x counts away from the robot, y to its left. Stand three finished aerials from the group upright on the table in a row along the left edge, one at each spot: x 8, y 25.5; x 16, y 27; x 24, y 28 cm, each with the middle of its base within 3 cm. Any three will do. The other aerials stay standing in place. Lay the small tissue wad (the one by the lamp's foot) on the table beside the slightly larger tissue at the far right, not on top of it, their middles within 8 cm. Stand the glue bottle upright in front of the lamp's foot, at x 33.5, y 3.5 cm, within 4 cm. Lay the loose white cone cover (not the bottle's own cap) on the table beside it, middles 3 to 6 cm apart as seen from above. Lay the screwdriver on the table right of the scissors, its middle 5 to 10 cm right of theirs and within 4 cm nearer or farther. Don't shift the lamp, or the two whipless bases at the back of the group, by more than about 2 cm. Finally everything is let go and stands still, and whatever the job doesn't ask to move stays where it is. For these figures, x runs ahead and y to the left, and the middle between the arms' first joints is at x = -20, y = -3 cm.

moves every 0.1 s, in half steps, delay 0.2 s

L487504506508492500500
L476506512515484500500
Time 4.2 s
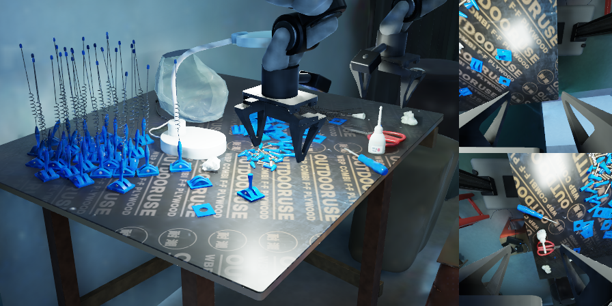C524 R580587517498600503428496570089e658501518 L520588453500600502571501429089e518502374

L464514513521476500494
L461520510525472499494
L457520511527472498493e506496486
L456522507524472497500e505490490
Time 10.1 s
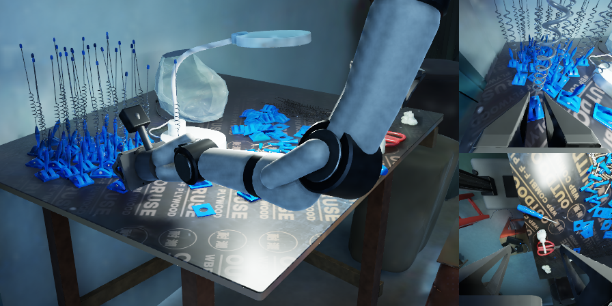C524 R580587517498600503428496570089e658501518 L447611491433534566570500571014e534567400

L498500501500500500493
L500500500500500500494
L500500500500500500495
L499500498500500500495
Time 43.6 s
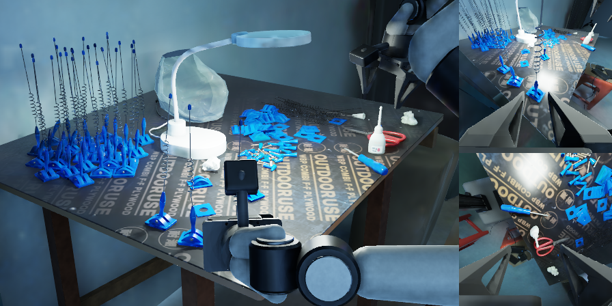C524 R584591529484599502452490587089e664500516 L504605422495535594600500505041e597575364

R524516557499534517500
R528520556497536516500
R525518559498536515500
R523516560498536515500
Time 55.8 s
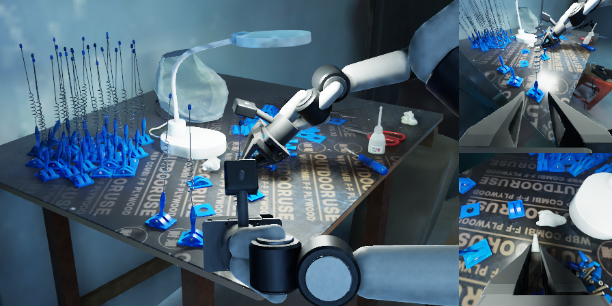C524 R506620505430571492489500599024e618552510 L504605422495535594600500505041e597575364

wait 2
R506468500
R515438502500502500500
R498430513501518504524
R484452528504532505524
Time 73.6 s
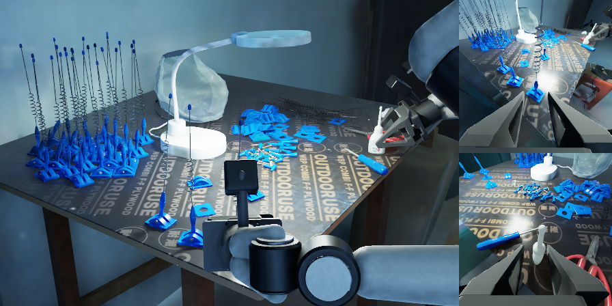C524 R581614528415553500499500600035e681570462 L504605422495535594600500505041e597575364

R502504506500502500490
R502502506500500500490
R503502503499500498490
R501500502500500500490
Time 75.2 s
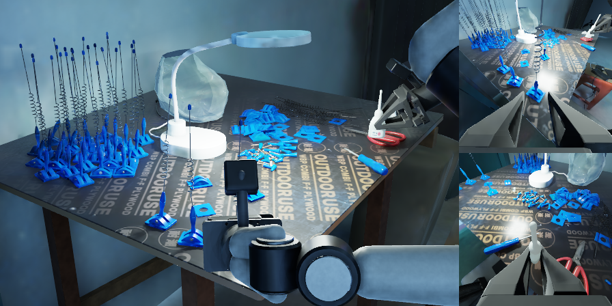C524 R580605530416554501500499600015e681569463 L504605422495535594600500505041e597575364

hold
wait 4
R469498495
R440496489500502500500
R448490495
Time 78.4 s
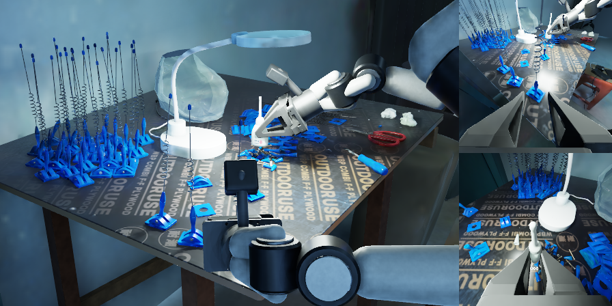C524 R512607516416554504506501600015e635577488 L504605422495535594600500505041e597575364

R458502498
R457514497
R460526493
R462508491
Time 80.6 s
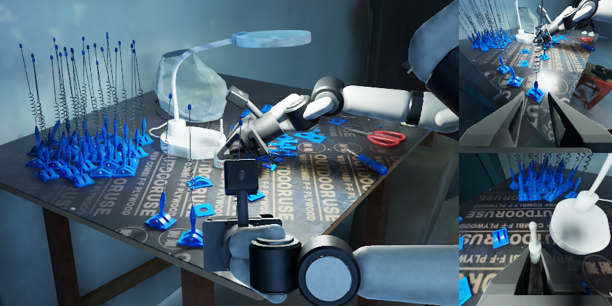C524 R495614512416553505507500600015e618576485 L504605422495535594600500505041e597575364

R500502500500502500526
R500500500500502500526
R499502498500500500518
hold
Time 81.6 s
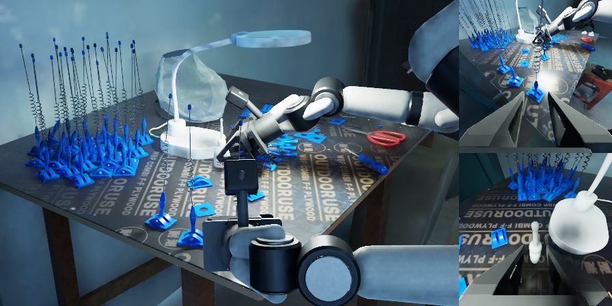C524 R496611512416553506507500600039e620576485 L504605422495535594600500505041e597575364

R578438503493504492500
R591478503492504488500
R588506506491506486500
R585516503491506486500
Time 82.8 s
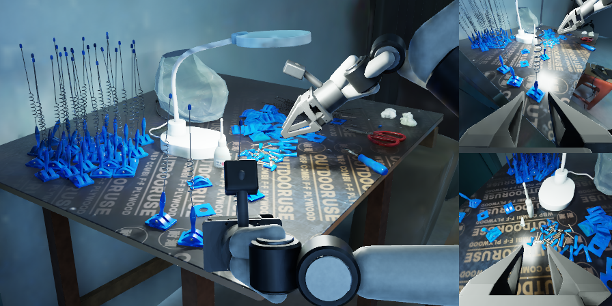C524 R532602513426567505516510598042e644578484 L504605422495535594600500505041e597575364

R553508494493502492500e540490507
R555508494493502492500e542488508
R567504500495502489500
R580502502494504487500
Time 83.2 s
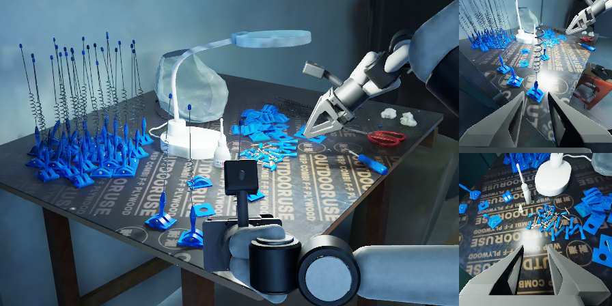C524 R544603513431572503519513597042e653576485 L504605422495535594600500505041e597575364

R554508492493502490500
R557506501497502490506
R563500501493502492506
R586508507495502485500
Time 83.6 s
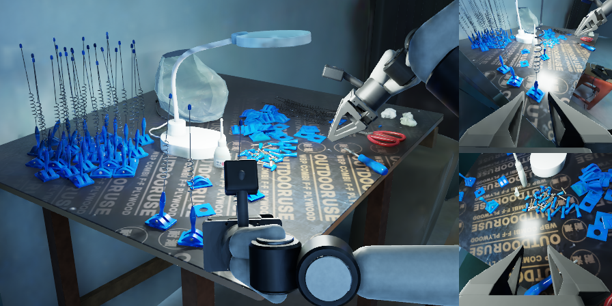C524 R556604512435576500522518596046e664566492 L504605422495535594600500505041e597575364

R557508501498500488500
R558510503500500487500
R550500499495502491500
R561504508500500485500
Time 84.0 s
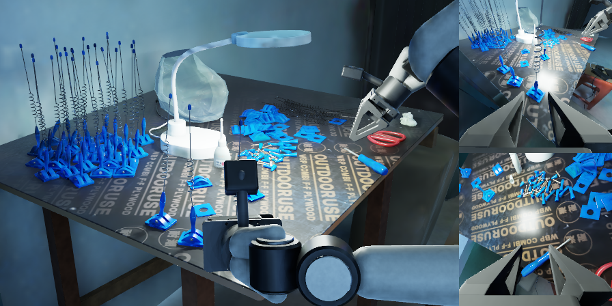C524 R565605512438578499525521595047e673548504 L504605422495535594600500505041e597575364

R547498510501500489500
R535498504498500494500
R526496504499500496500
R516496499
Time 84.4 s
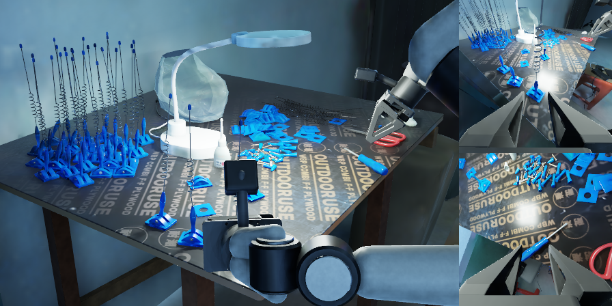C524 R575606514444583499527520594047e674526514 L504605422495535594600500505041e597575364

R505498490496500495500
R498496486496502495500
R497498484496502495500
R497498482494502495500
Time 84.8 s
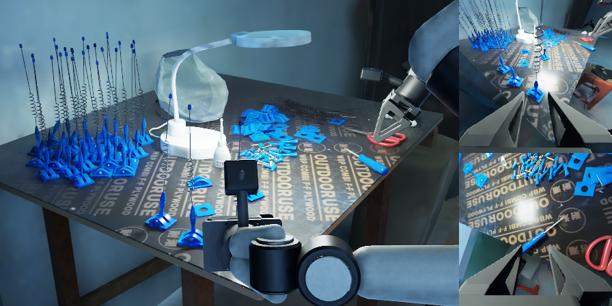C524 R577606513446584498528520594047e673521515 L504605422495535594600500505041e597575364

R497498482494500495500e490498503
R497498484497500497500e487490504
R492492509
R490488516
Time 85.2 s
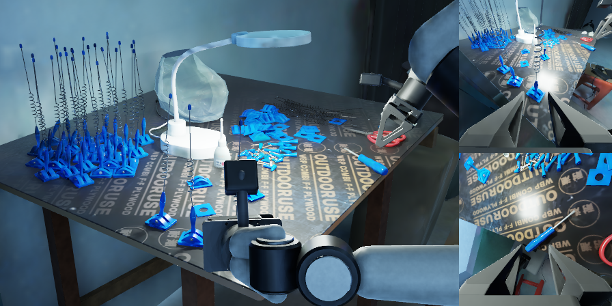C524 R578607507450586494529524593047e672523515 L504605422495535594600500505041e597575364

R497496505
R499498504
R499498504
R499498504
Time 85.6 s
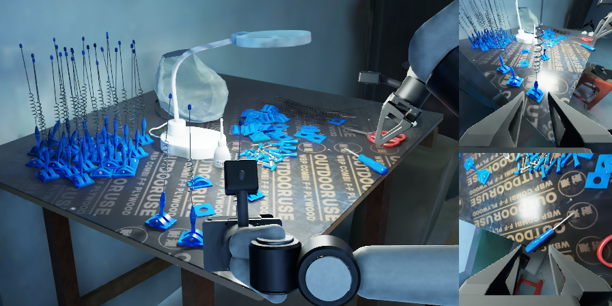C524 R577606509449586495529523593047e672522515 L504605422495535594600500505041e597575364

hold
hold
hold
R499504503497512499500
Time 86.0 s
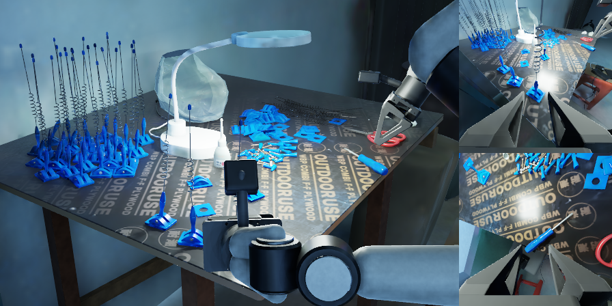C524 R577607508449586495531523592047e670520515 L504605422495535594600500505041e597575364

R497510503497522497500
R494504527506532494500e358346521
R473484529512524498500e367366518
R486494529515530493500e337356513
R507512537516538485495e324364506
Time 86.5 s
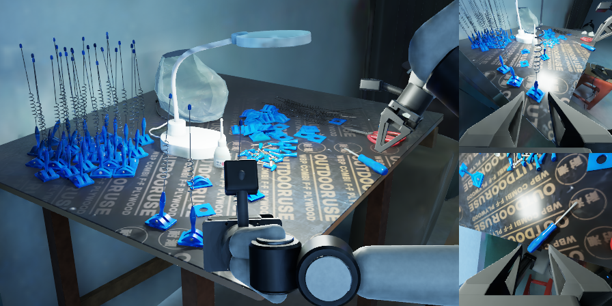C524 R574608506447585495542531585047e661512517 L504605422495535594600500505041e597575364

R515514562522546483495e325380498
R508516581526546483493e343412492
R492514576524540488500e376454490
R468516533510516499500
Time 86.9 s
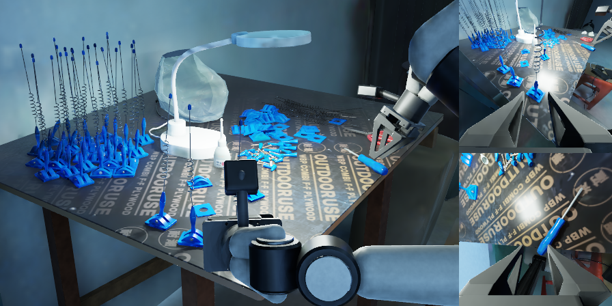C524 R577614510457590513569522569041e639501518 L504605422495535594600500505041e597575364

R476528497
R499532496497500497495
R502524499497502499495
R501512497496502499490e508514504
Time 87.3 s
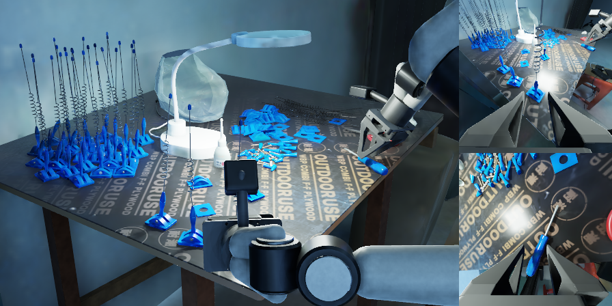C524 R573617513458589518571520568038e628499518 L504605422495535594600500505041e597575364

R502508493496502499490e509510503
R498502494498500501490
R505502496500500500490
R505502496497500499490
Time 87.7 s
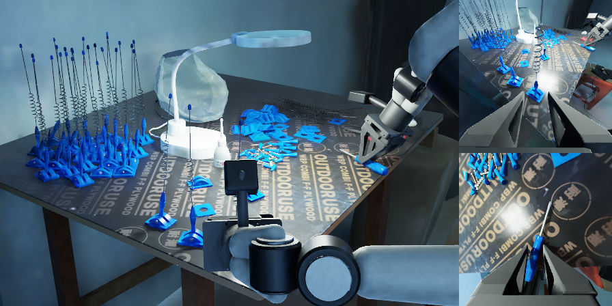C524 R572618512457589517571521567022e628501518 L504605422495535594600500505041e597575364

R503502495497500499490
R501500497498500501490
R501500497498500501495
R502500499500502500495
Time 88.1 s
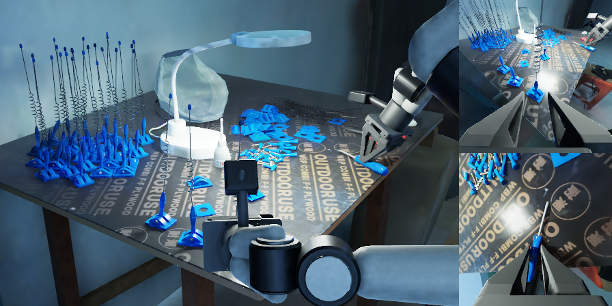C524 R572618513457589517571521567019e628501518 L504605422495535594600500505041e597575364

R500488500500500500495
R497474499500500500505
R494452502
R493438504
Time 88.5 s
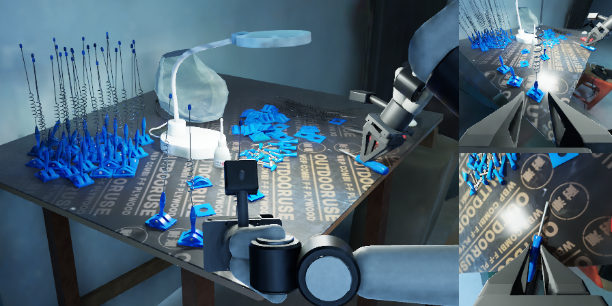C524 R572616512457589517571521567019e628499518 L504605422495535594600500505041e597575364

R495458506
R499484504
hold
hold
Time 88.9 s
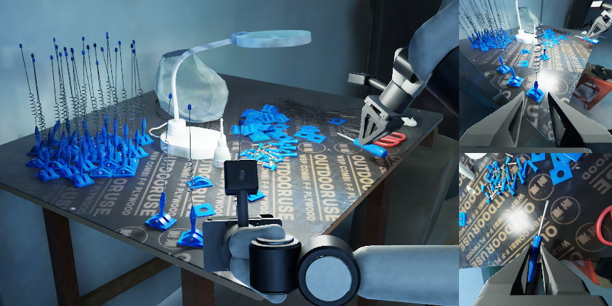C524 R571609513457589517571521567019e630492516 L504605422495535594600500505041e597575364

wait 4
R512494526501492497500
R526492551503484497500
R531486578510482497500e549484497
R529484587511482496500e556492497
R531488578508484498500
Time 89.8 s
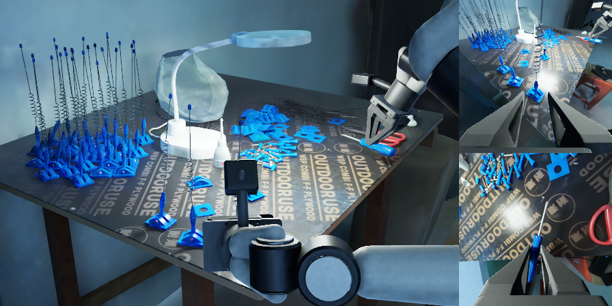C524 R577608521459590514564517575019e635490516 L504605422495535594600500505041e597575364

R536492575508484498500
R531490574510480497500
R534490575510480497500e539502498
R536494575510480497500e544510501
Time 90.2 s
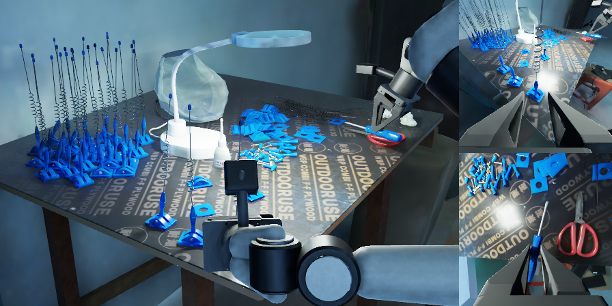C524 R583607534460591512554513583019e642488515 L504605422495535594600500505041e597575364

R544500574510484497500
R550506568508482493500
R545506564507480496500
R542504567510480497500e526516502
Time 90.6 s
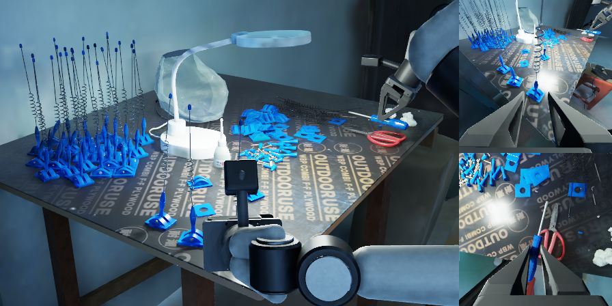C524 R591606547460591511542507590019e647489515 L504605422495535594600500505041e597575364

R545506565510480497500e530520503
R534508542503492497500
R529518533503494497500
R519526528504490499500
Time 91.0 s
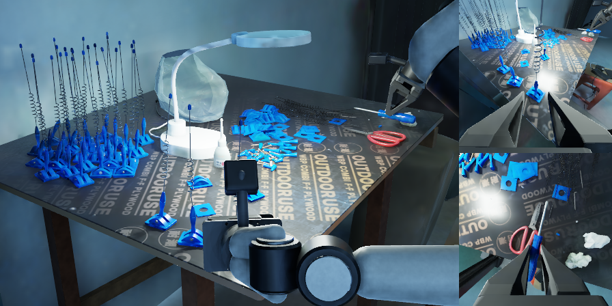C524 R599608557461591511533503594019e649492515 L504605422495535594600500505041e597575364

R520528531506490498500
R513524523504492499500
R502512514502494499500e504516505
R497512509e504516505
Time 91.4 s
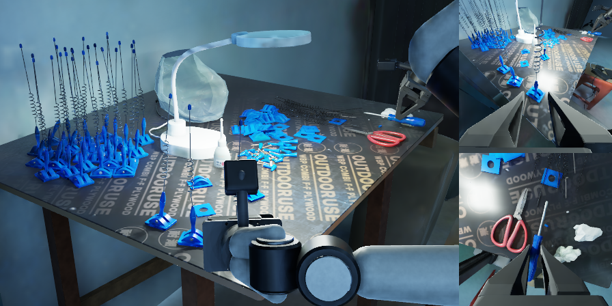C524 R603613561461592511529500596019e649495516 L504605422495535594600500505041e597575364

R497514505
R504520501
R505518503
R501512510
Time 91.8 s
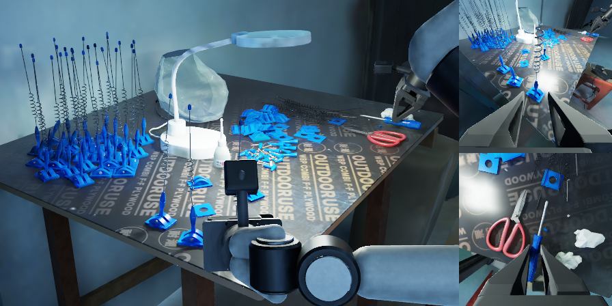C524 R603615561461592510529501596019e649497517 L504605422495535594600500505041e597575364

R498510507
R497512505
R495510506
R497506509
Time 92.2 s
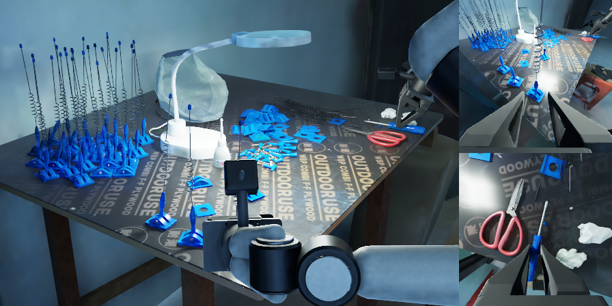C524 R604617561462592510529501596019e649498518 L504605422495535594600500505041e597575364

R498504507
R499504504
R499504503
R499504503
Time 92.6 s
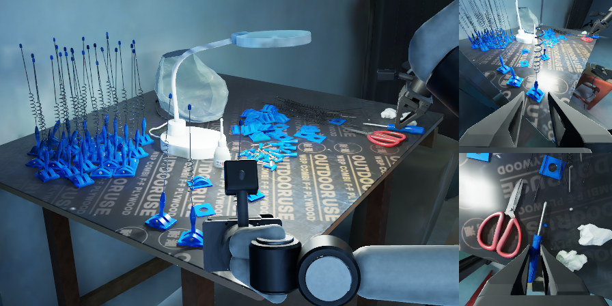C524 R603618562461591511529501596018e648499518 L504605422495535594600500505041e597575364

hold
hold
hold
hold
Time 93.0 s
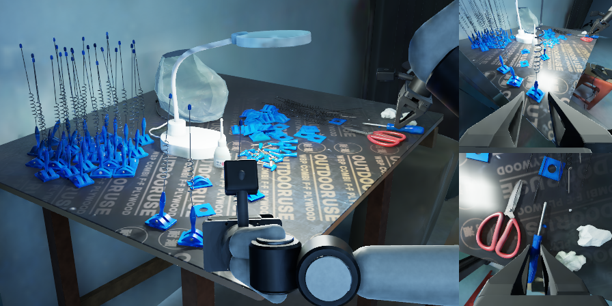C524 R603618562461591511528500596018e648499518 L504605422495535594600500505041e597575364

R500502500500500500514
R500502500500500500509
R500502500500500500505
R497498503
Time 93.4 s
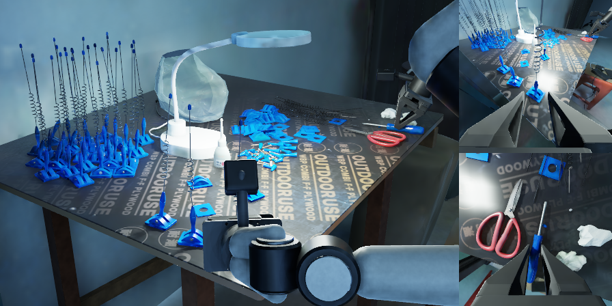C524 R604619562461592511528501596027e648500518 L504605422495535594600500505041e597575364

R497496505
R499496503
R508474500
R520454496
R527424494
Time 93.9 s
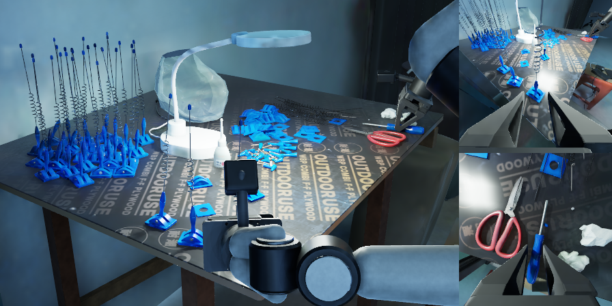C524 R603618562461591511528500596027e650497517 L504605422495535594600500505041e597575364

R545414490
R527442494
R506474500
R500500494
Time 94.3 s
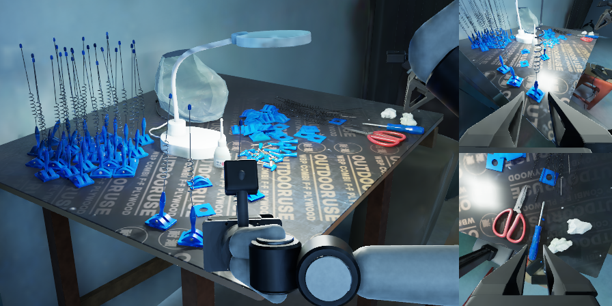C524 R609603562460591513529499596027e656490513 L504605422495535594600500505041e597575364

R500504492
R500504492
R500502492
R500502492
R498502494
hold
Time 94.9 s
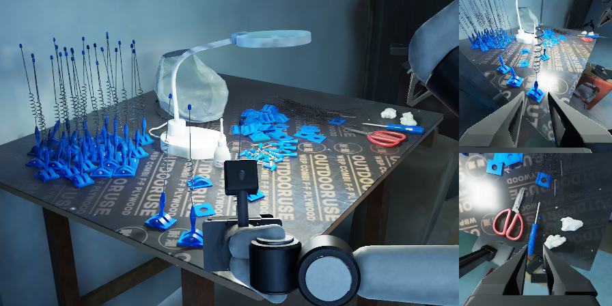C524 R609603562460591512529499596027e657488512 L504605422495535594600500505041e597575364

hold
hold
hold
hold
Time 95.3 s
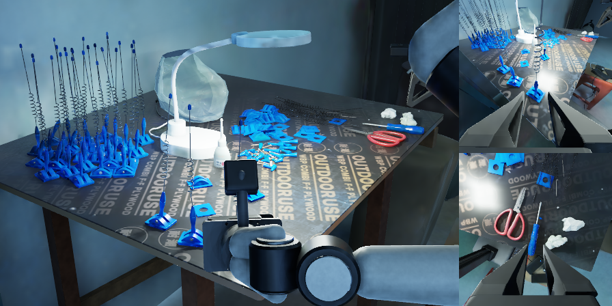C524 R609603561460591512529500596027e657488512 L504605422495535594600500505041e597575364

hold
hold
hold
hold
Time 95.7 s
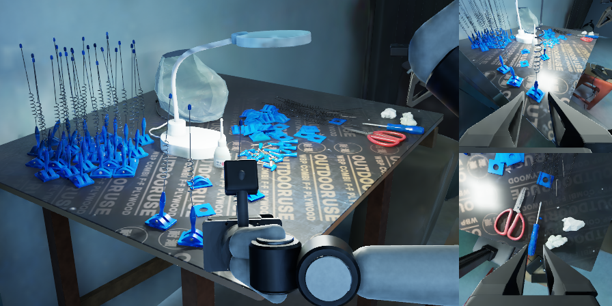C524 R609603561460591512529500596027e657488512 L504605422495535594600500505041e597575364

hold
hold
hold
hold
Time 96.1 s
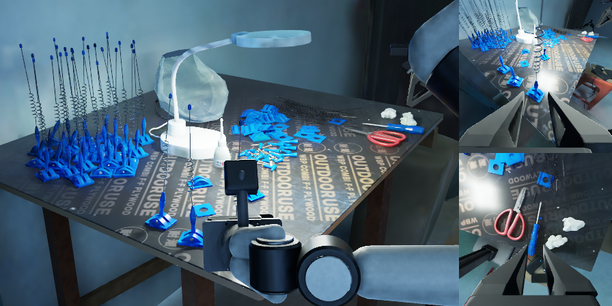C524 R609603561460591512529500596027e657488512 L504605422495535594600500505041e597575364

done
